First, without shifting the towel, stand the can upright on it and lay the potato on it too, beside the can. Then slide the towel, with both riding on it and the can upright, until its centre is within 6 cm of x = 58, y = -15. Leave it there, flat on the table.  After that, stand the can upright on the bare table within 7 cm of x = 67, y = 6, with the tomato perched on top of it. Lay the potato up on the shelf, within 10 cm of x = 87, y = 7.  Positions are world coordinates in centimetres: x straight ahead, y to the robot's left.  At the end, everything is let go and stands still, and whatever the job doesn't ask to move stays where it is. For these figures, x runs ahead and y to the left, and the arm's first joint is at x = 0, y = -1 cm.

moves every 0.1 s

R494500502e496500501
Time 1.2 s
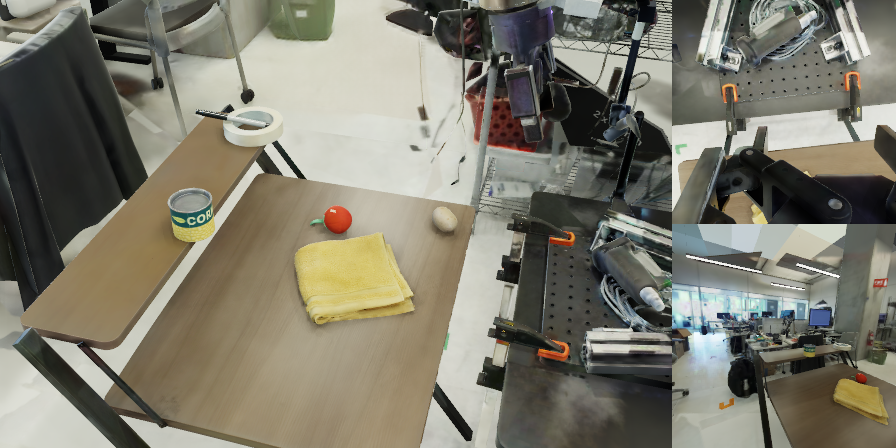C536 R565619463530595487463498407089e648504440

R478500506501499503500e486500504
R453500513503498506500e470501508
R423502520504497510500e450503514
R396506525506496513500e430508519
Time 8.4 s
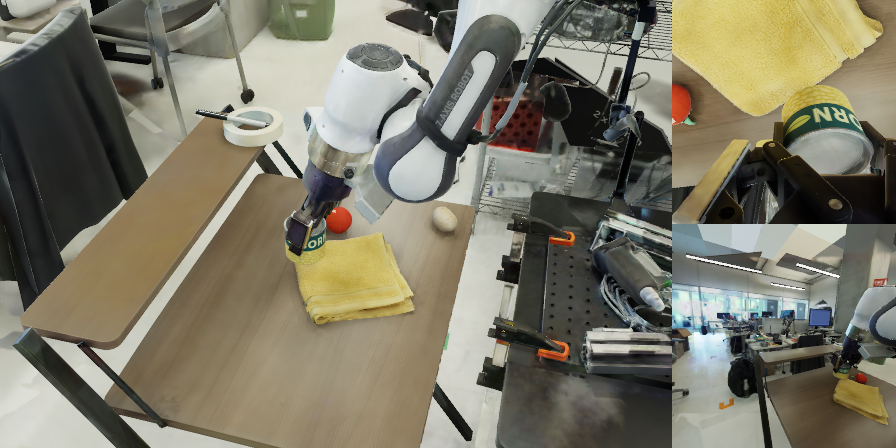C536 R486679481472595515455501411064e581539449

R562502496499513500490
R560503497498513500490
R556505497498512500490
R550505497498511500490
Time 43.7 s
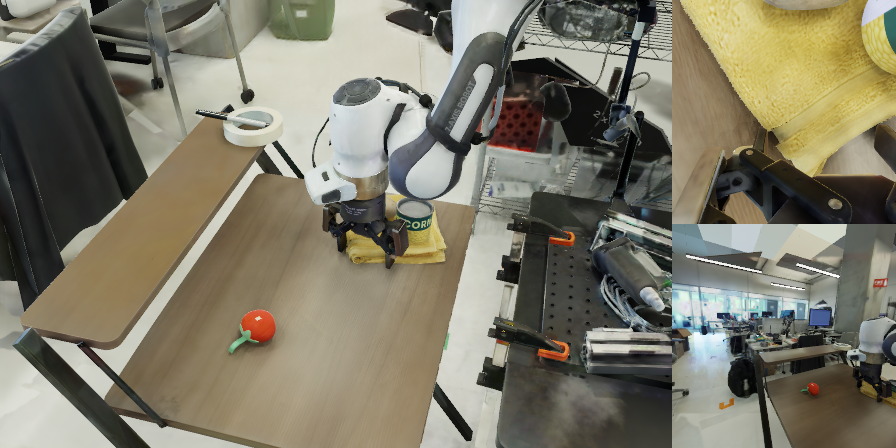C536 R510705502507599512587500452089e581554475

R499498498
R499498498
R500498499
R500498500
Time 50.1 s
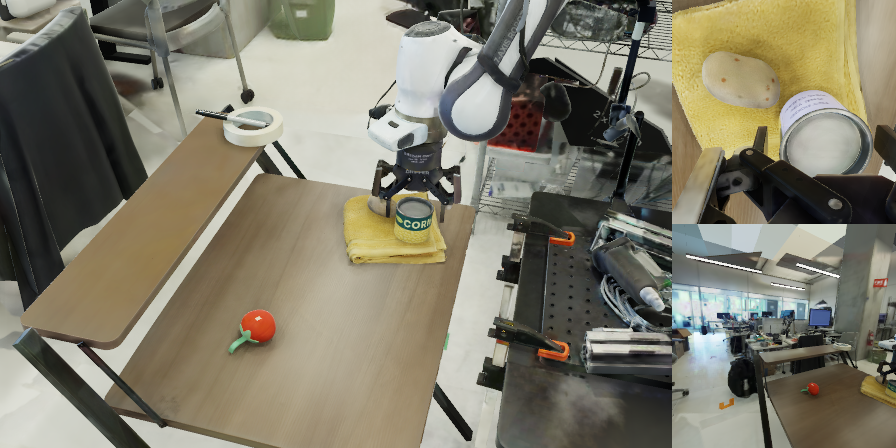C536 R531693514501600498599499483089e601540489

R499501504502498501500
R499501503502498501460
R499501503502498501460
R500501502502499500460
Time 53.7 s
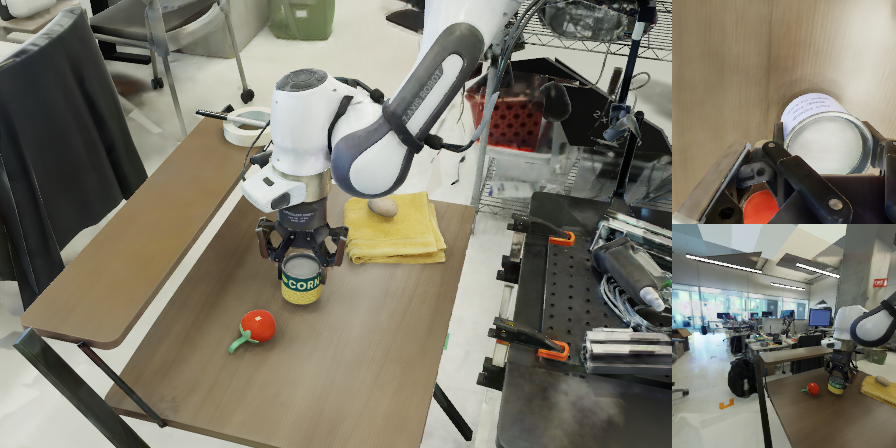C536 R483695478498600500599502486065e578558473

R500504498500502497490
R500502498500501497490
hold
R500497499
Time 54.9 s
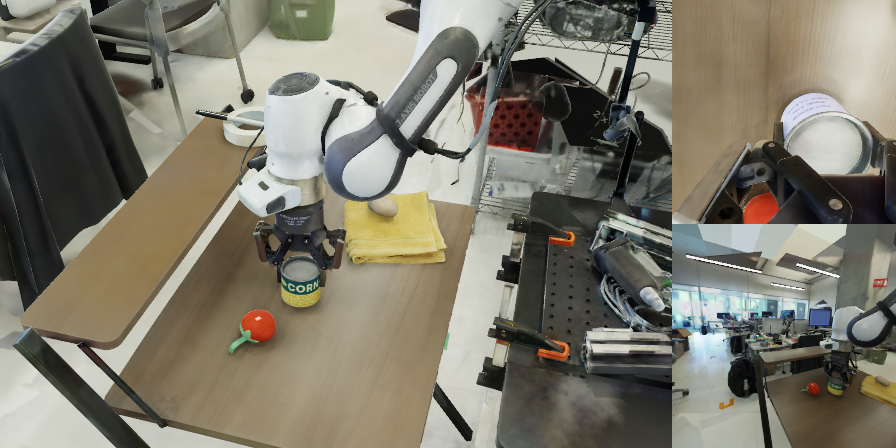C536 R483697477501600500599499485065e577560472

hold
hold
R501500500500500500525
R501500500500500500525
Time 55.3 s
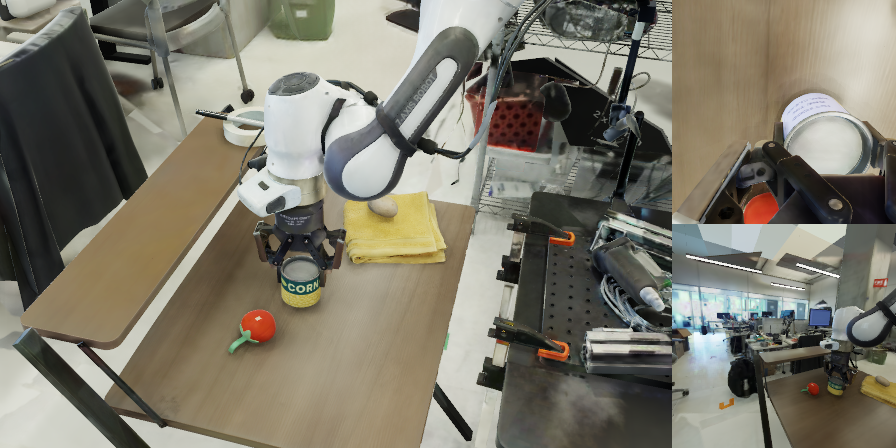C536 R483697477501600500599499485068e577560472

R501500500500500500525
R501500500500500500518
R502492499500500500509
R503485498
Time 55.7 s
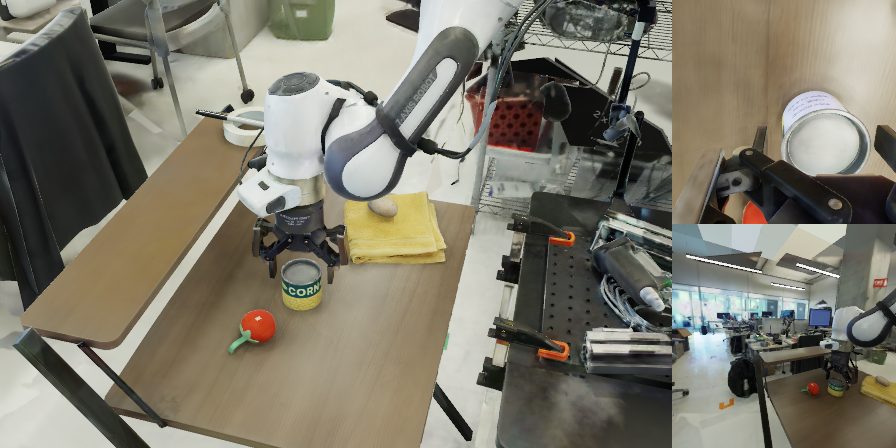C536 R483696477501600500599499485090e577560472

R500479493500504500500
R498474489500507500500
R495473482500513500500
R494474478500518500500
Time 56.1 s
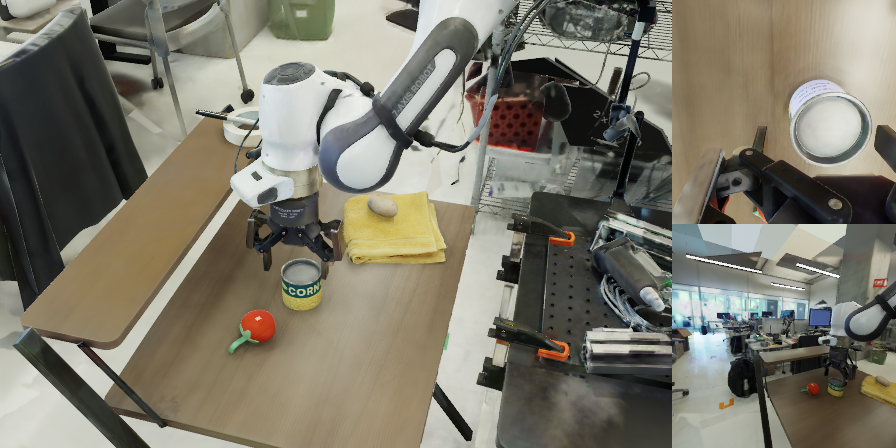C536 R481691475500600500597500476090e577557470

R491478474500523499500
R489480474500525499500
R486483475501527499488
R483485476501527499488
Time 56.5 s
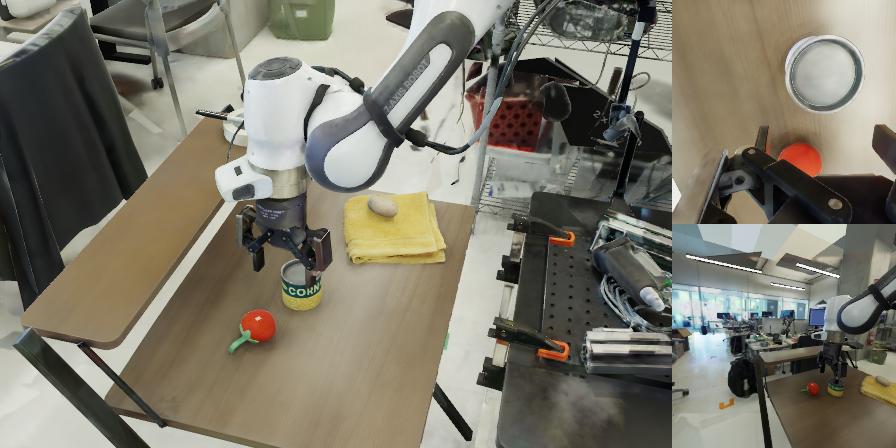C536 R477687466500600498588499453082e575556465

R482487477501527499491
R483489479501525499500
R486492485502520500500
R488495489502517500500
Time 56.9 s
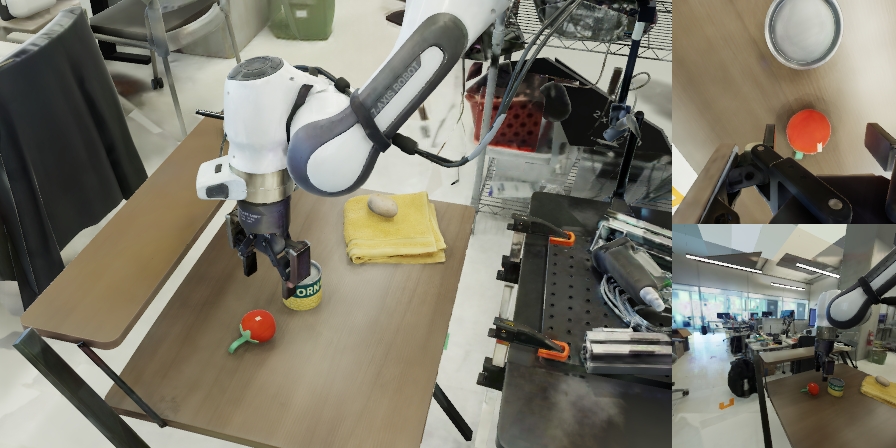C536 R472683459500600499575499433077e574556459

R490498492501515500500
R491500493501513499500
R491501494500512499500
R491503495500510500500
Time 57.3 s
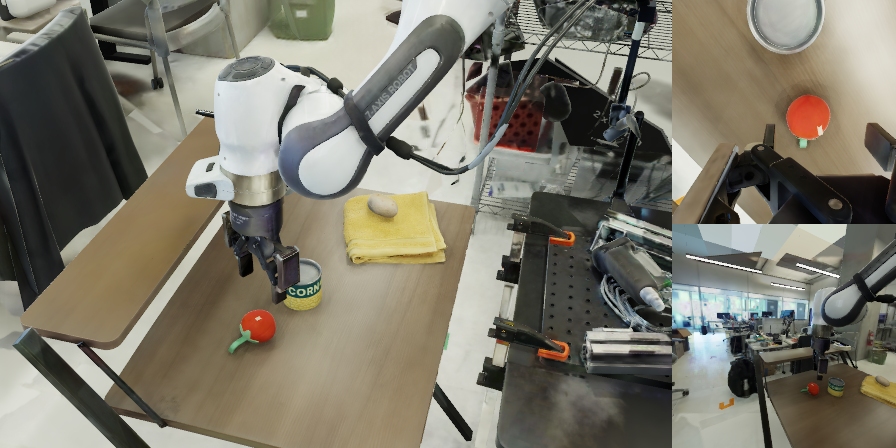C536 R470682455500600499566499424077e573556456

R493504497500507500500
R494507499501506500500
R494509499501506500500
R494510498501506499500
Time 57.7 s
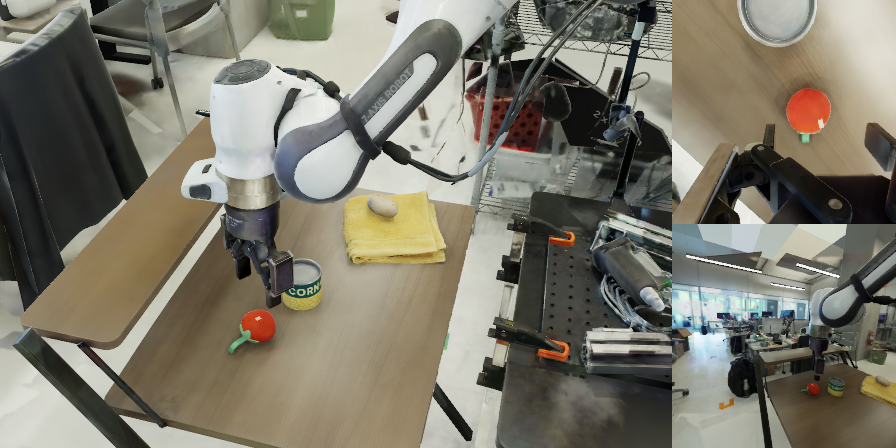C536 R468682454500600499561500421077e572557455

R494509499500504499500
R495507500
R496505502
R497504503
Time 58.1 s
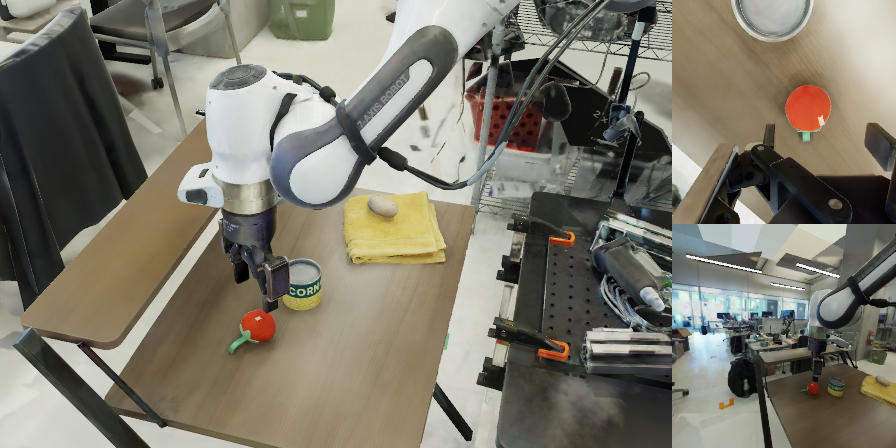C536 R468683453500600499559499420077e571559454

R498503503
R498503503
R499503502
R499503501
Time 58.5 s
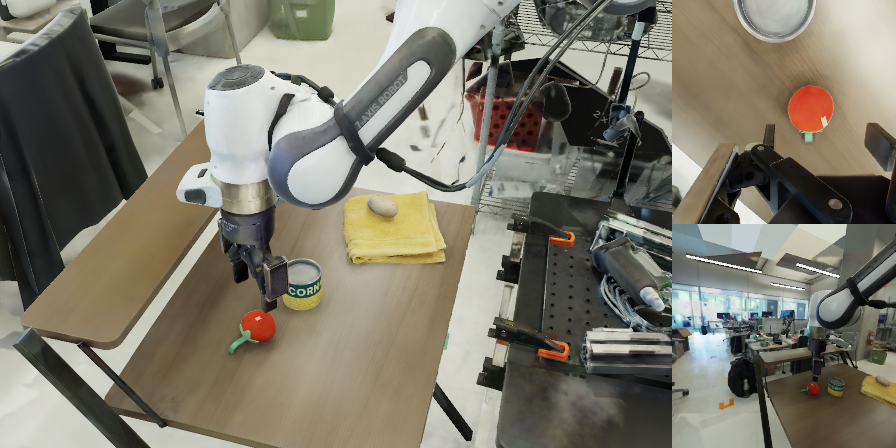C536 R467684454501600499559499419077e571560454

R499502500
hold
hold
hold
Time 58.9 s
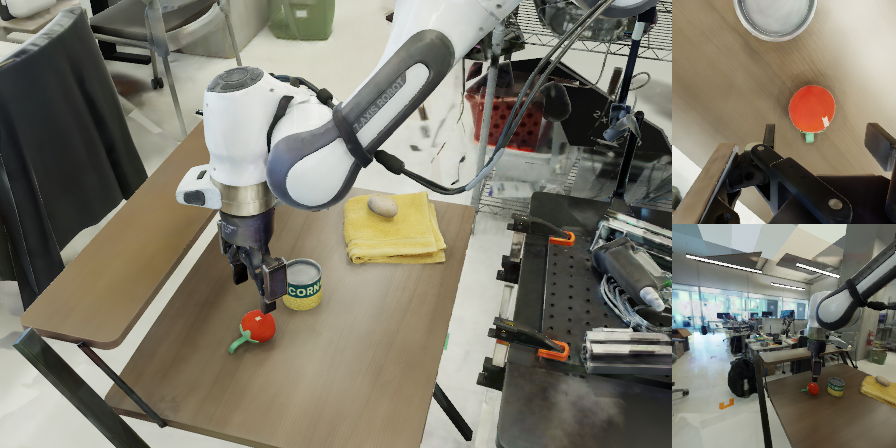C536 R467684454501600499559499419077e571561454

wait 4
R499507501
R496515501
R496526501501501500500
R497535500
R498537500
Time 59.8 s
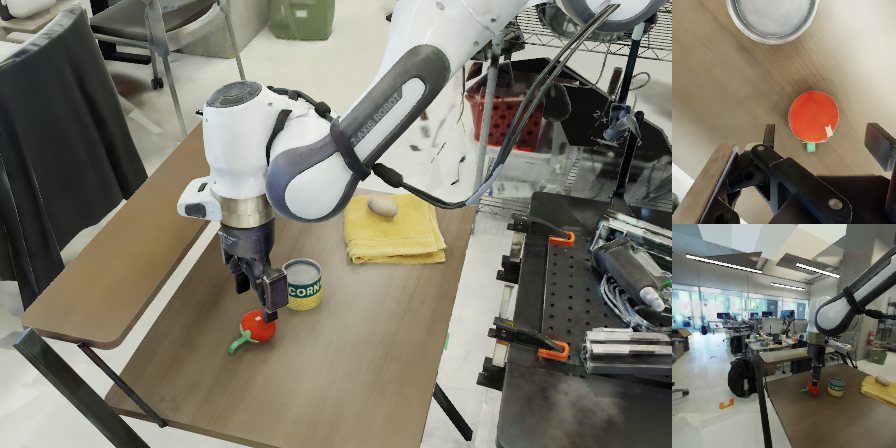C536 R468691454503600500558498418077e569565454

R498535500
R497527501500500503500
R496521502500500504500
R495512502500500504500
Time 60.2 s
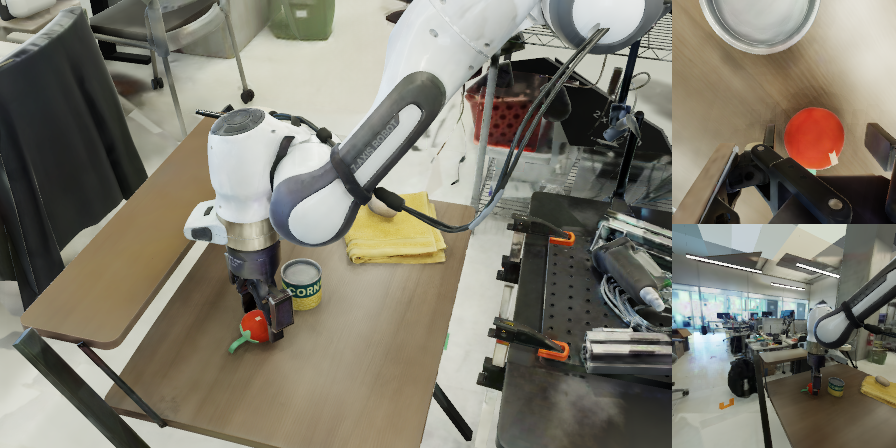C536 R469699454504600499558497418077e568570454

R494506502501500504500
R493502502501500504500
R493501501501500504500
R493501501501499503460
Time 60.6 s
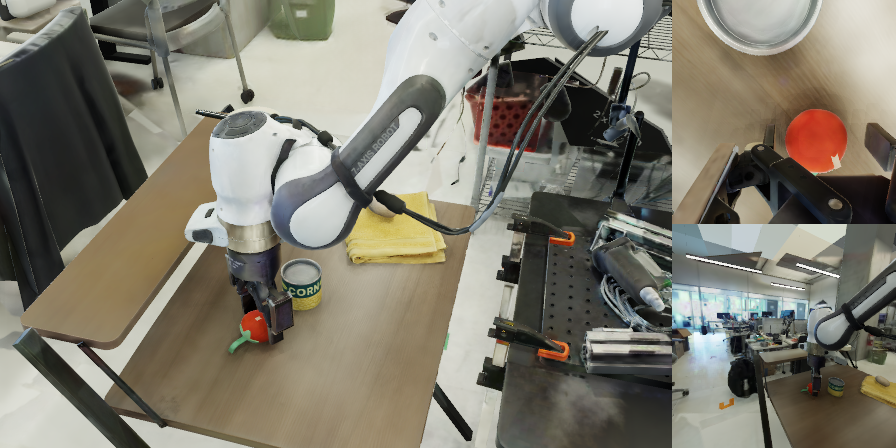C536 R469699454503600499557498418076e568570454

R494501501501499503460
R496501501500499503460
R497502501500500502460
R500502501500500501460
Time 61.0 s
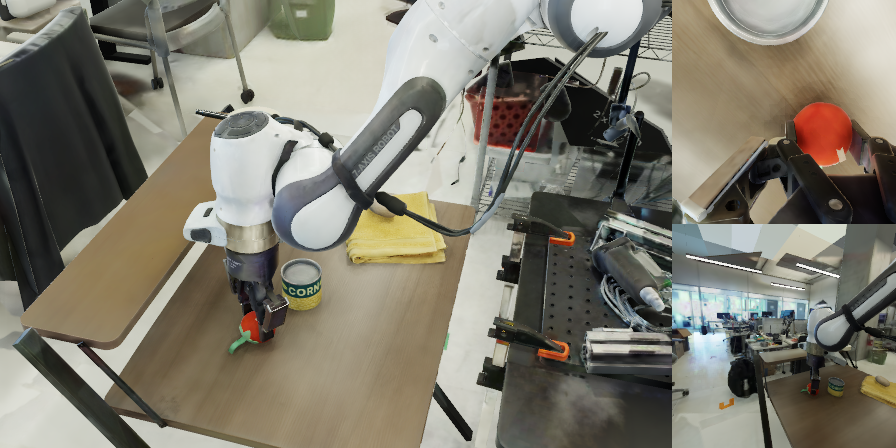C536 R467699454500600500558500418043e568571454

R501501501500500500460
R502492502500500500460
R503483503500500500460
R507472507500501500460
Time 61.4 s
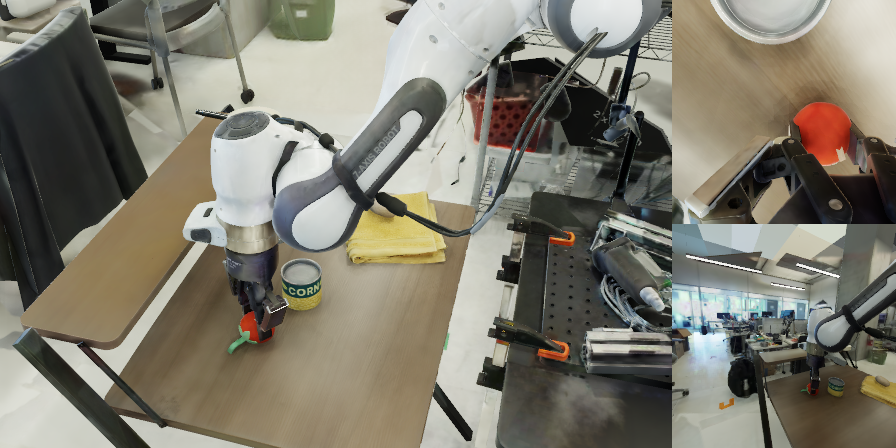C536 R467699454499600500558500418040e568570454

R511461512500502499490
R518456518499505499490
R525455522499507498490
R532459525499508497490
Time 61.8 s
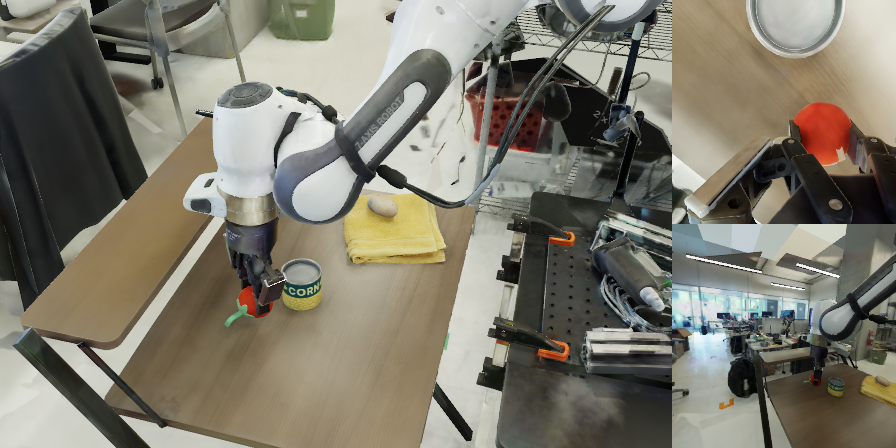C536 R467690460498600501554502416040e570563456

R536463525498509497490
R538468525498509497490
R538471525498510498490
R531478516498507498490
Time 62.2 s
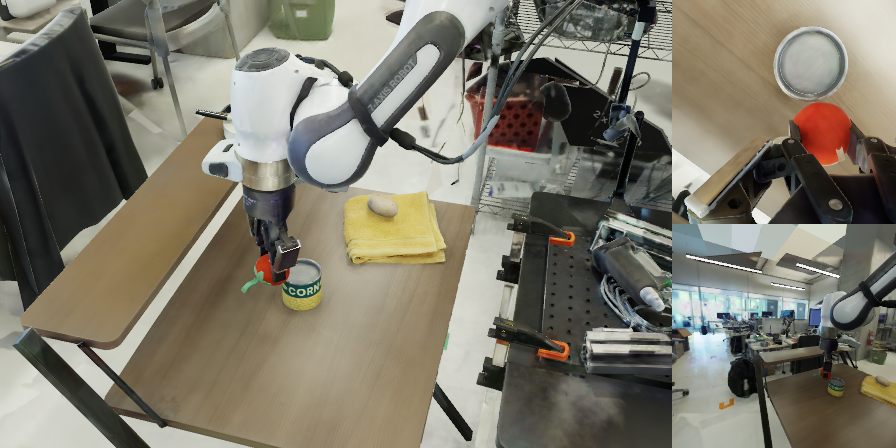C536 R473683470499600502547502412040e574555460

R529482514497507499490
R527486512497506499490
R526488512497506499490
R521489508498504499490
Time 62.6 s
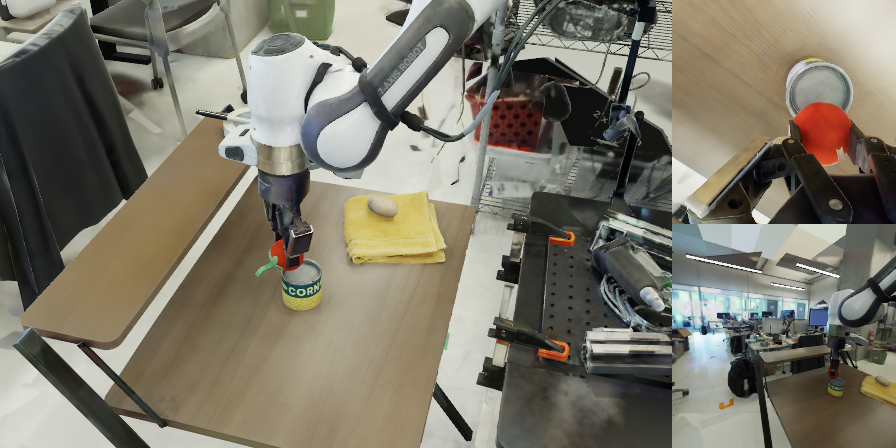C536 R478681476500600502542502409040e577551462

R518493504498503499490
R515497500498502500490
R514499499498502500490
R513500499498502500490
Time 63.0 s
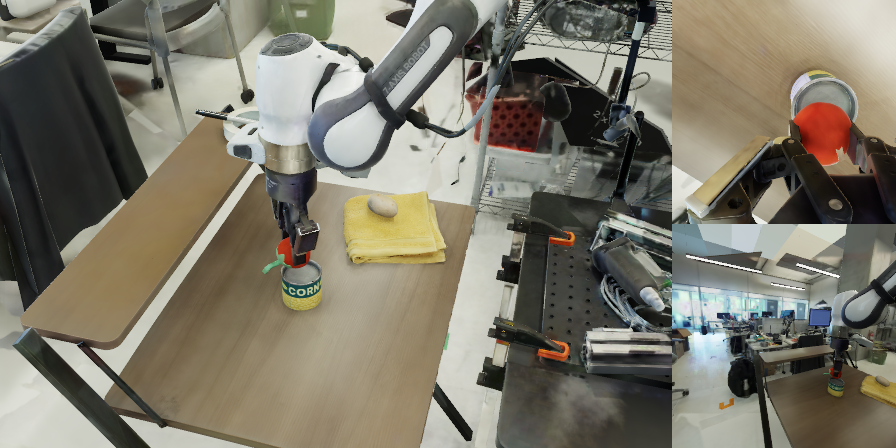C536 R481683478500600502541502409040e578550463

R511499499497502499490
R509499498
R507501497
R506503496
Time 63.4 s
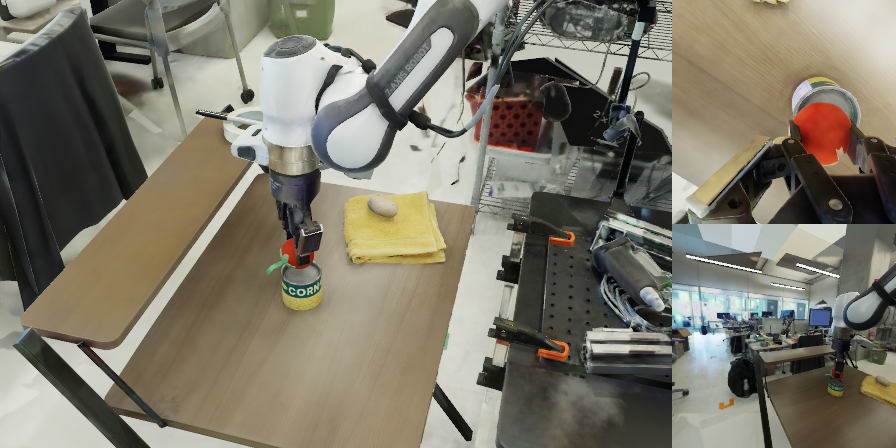C536 R482684479500600502540502408040e578550463

R506502495
R505501495
R504500495
R503499495
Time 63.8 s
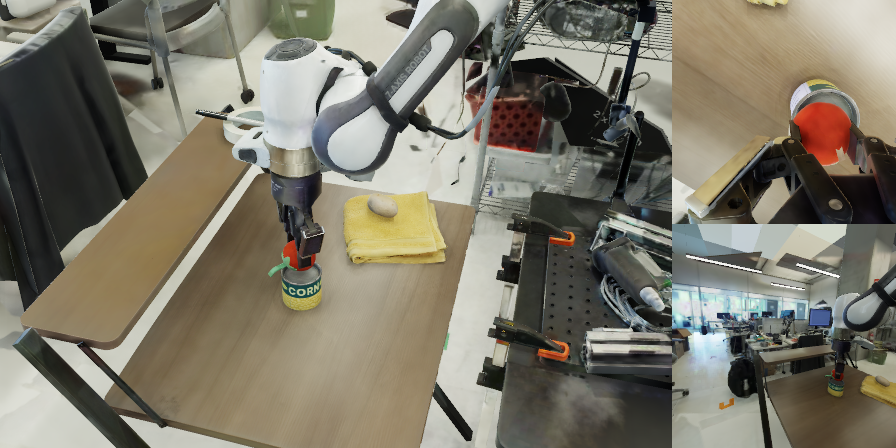C536 R482684479501600502540501408040e577550463

R503499496
R503498496
R503498497
R502498498
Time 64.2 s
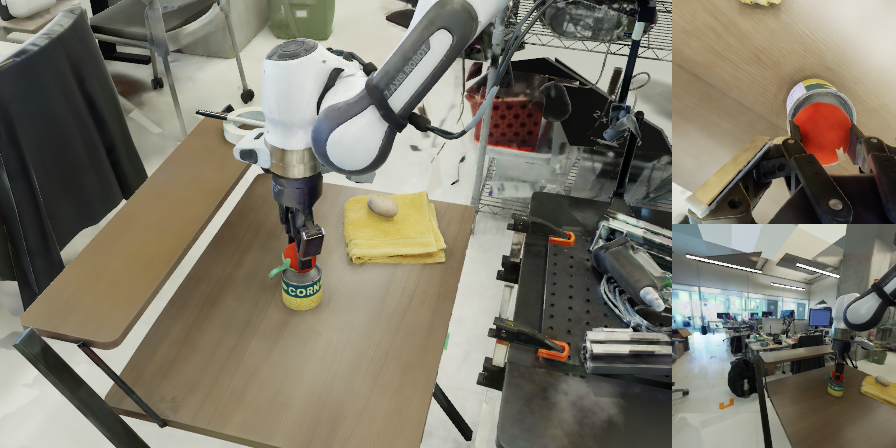C536 R483685478501600500538500408040e578550463

R502497499
R502497499
R502497500
R501497499
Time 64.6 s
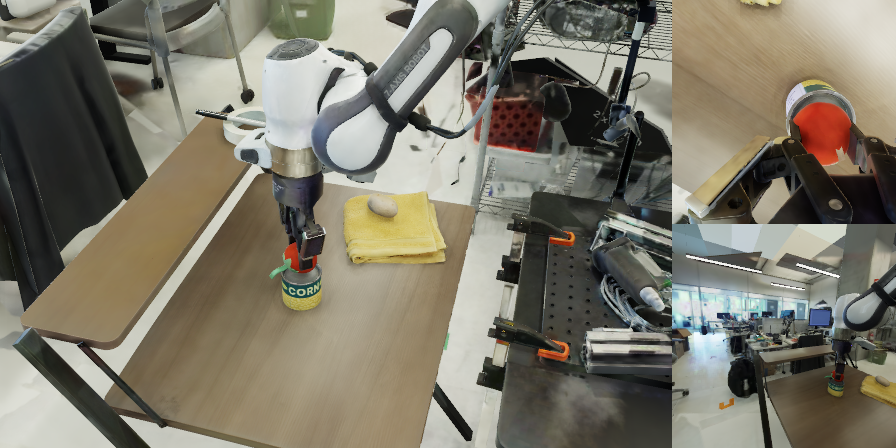C536 R483685478501600499539499408040e578550464

R501497499
R501497499
hold
hold
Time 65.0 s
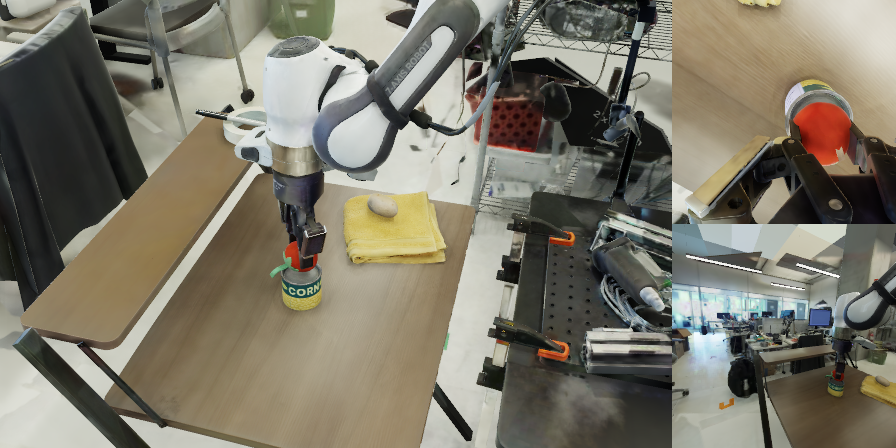C536 R483684478500600499539499408040e578549464

hold
hold
hold
R499501500500500500539
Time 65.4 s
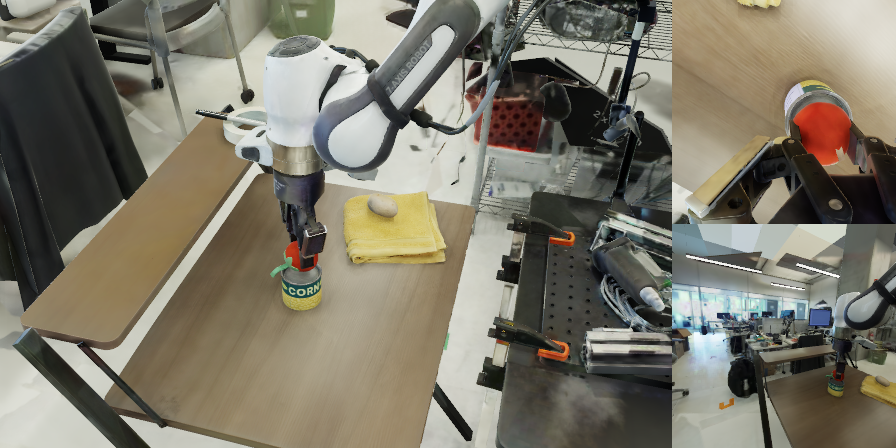C536 R483684478501600499539499408040e578549464

R499501500500500500539
R499501500500500500539
R499501500501500500531
R501493500501500500522
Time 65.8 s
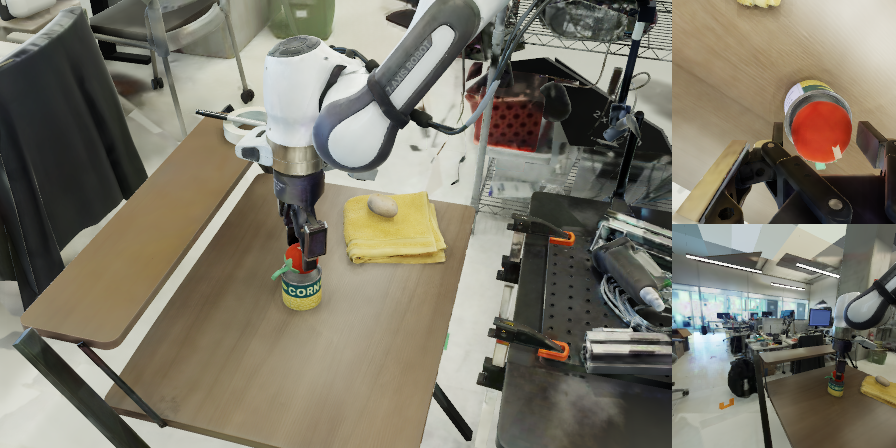C536 R483684478500600499539499408070e578549464

R503486500501500500513
R506479502501500500505
R509474505
R517474514500505501500
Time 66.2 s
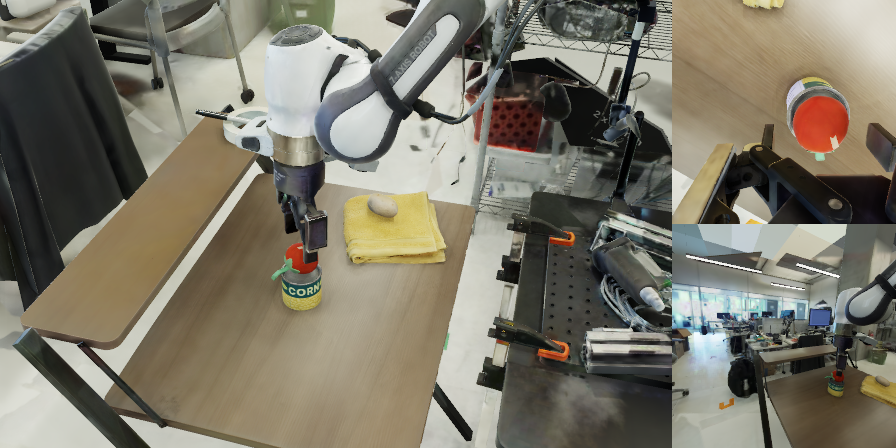C536 R483679479499600500539500408079e580546464

R524476522500510502500
R530483529500515504500
R532490533500518505500
R534496535501520506500
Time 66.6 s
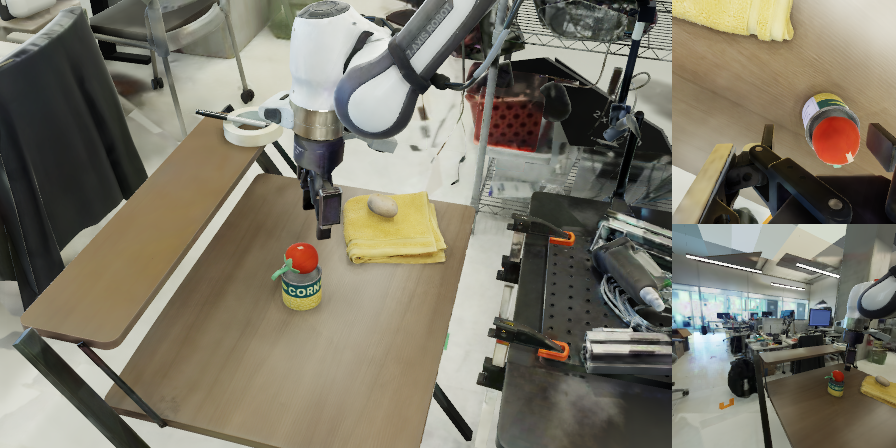C536 R490675487495600499527501404079e585539466

R533500534501521506500
R532501533501521506500
R531501532501521506500
R530500533501522506488
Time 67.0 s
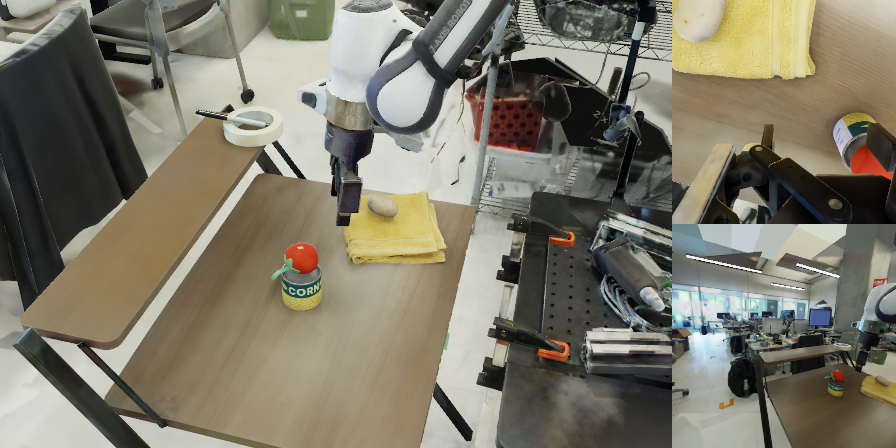C536 R499676498489599501508502400078e590536469

R530499533501522506488
R529498533501522506491
R529498533501521507500
R528499533501521507500
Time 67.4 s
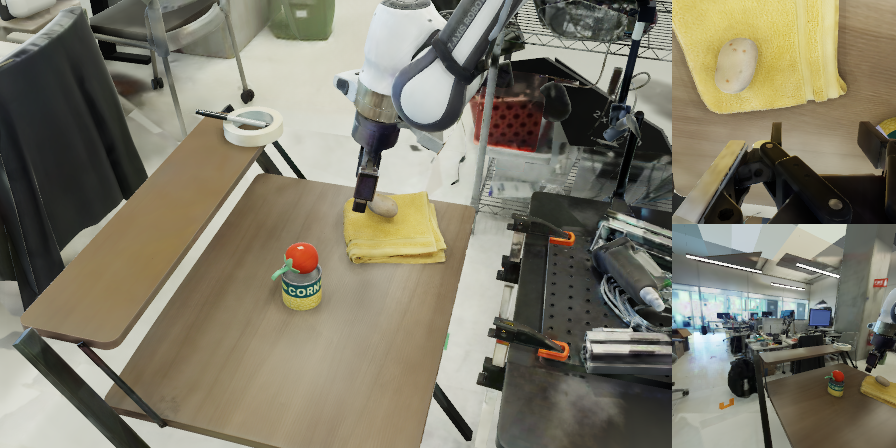C536 R508677509483598504487502401067e593534472

R528499533501521506500
R526500531500520506500
R522499528500518505500
R518499523500516505500
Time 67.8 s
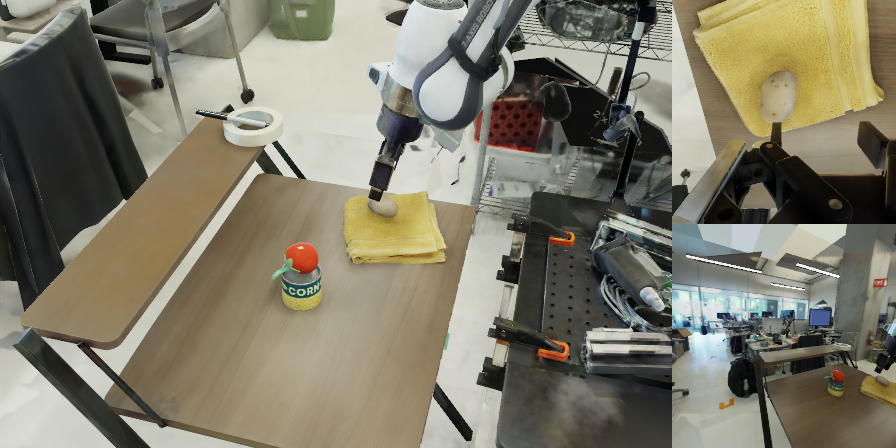C536 R516678519479597508469501405067e596533475

R510498514500511503500
R507498510500509503500
R504499509500508502500
R504499509500507502500
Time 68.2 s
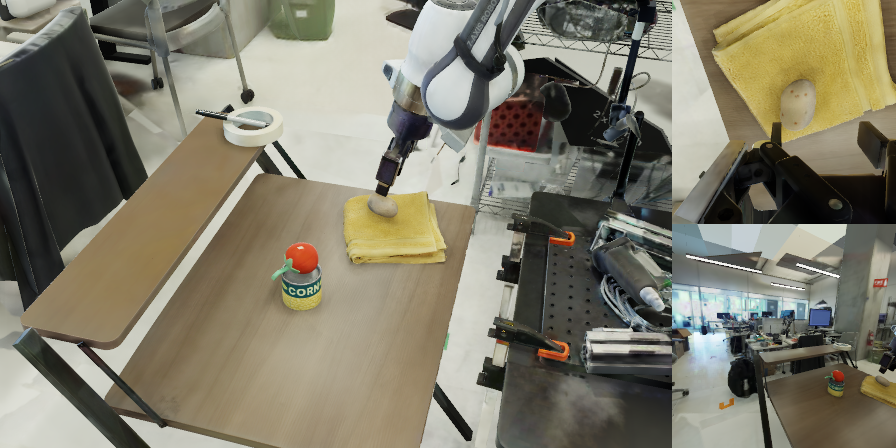C536 R519679523477597510462500408067e597533476

R504500509500506502500
R503500510501506502500
R501500507500505502500
R499502505500504501500
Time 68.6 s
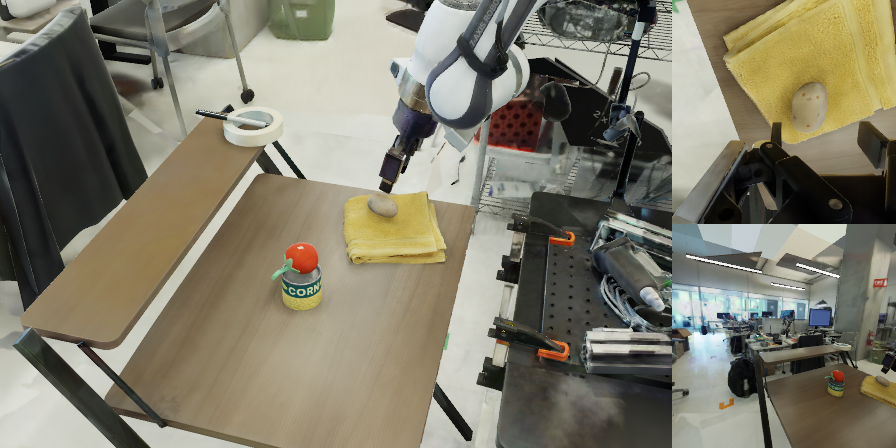C536 R521679525476596511459500409067e598533477

R498505505500504501500
R496507505500504501500
R496507504500504501500
R495506504500503501500
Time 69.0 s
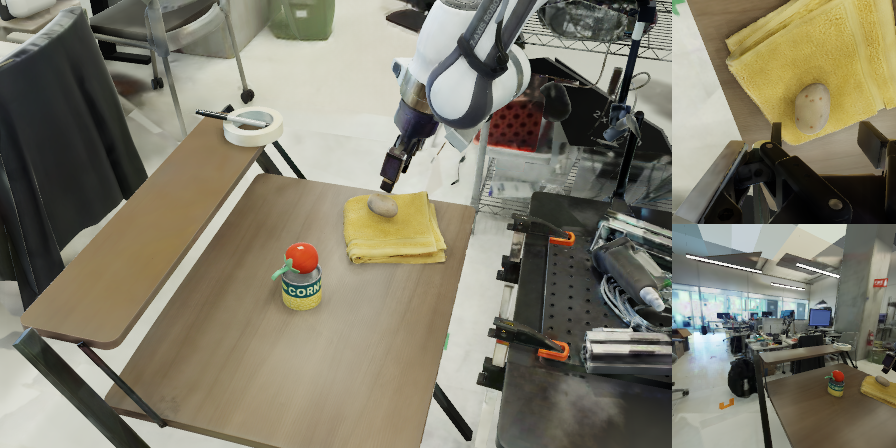C536 R522679526476596511457500410067e598533478

R495506504
R495505504
R495505503
R495505503
R495505503
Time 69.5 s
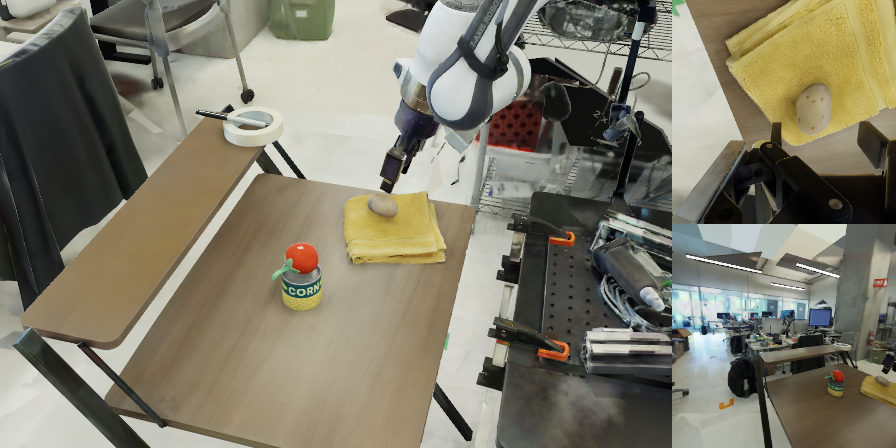C536 R522680526476596512456500410067e598533478

R495504503
R495503503
R495501502
R496500501
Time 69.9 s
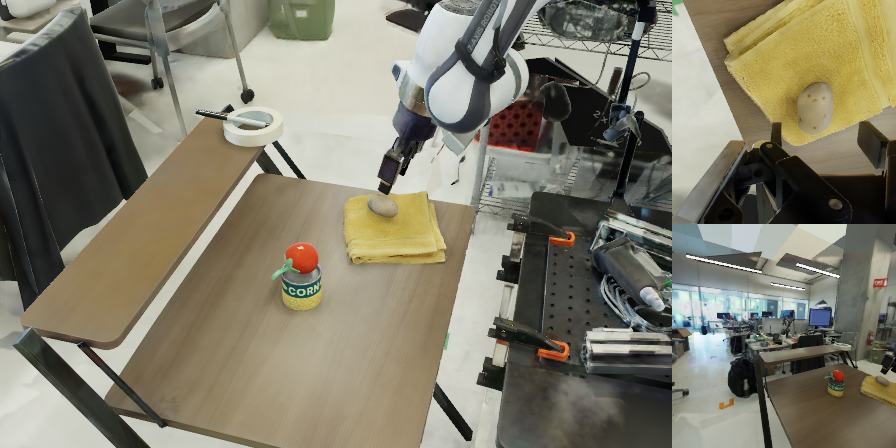C536 R521681527475596512455499411067e597535478

hold
hold
hold
hold
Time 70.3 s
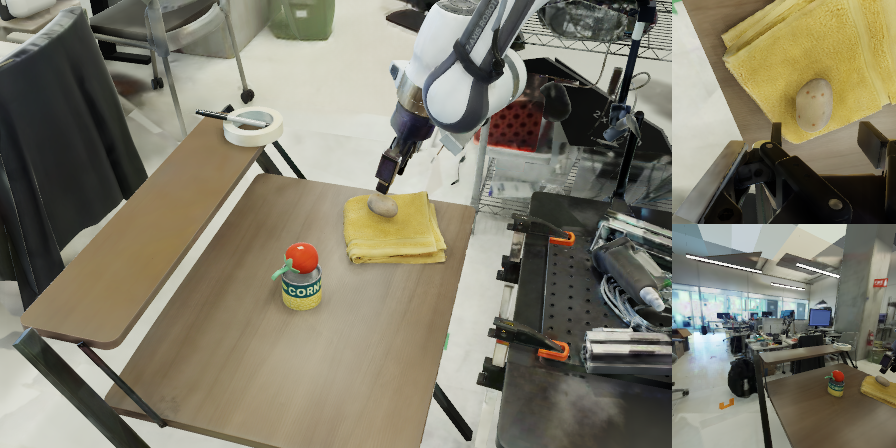C536 R520681527475596512455499411067e597535478

hold
R502500500
R502500501
R502500500
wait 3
R497506500500502500500
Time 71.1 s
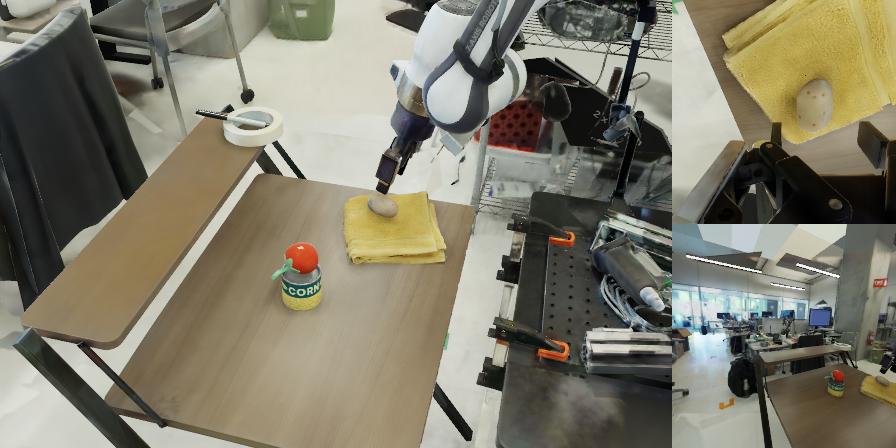C536 R520681527475596512455500411067e596535478

R493513502500504500500
R490523503500508500500
R487530504500510500500
R488532504500508501500
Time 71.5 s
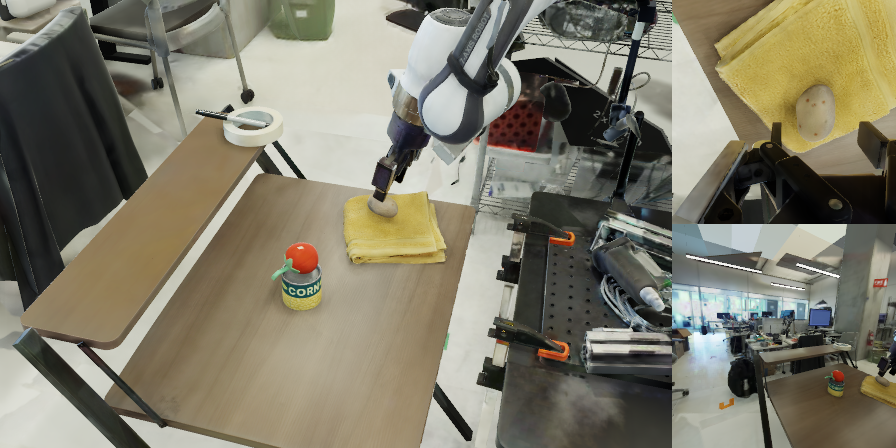C536 R519686526478597513449500414067e593538478

R489531504501505501500
R492525505501503502500
R494519505501502502500
R495511505501502502500
